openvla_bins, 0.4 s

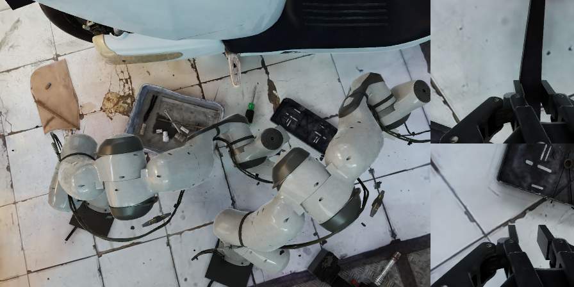R 537 -108 1217, -15 12 98, -95 -30 -11, 30. L 188 34 1278, 5 14 99, -98 -17 7, 26. Camera 1338, -3 -14 -99

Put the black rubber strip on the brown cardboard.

128 128 128 128 128 128 89 96 96 127 129 137 125 1
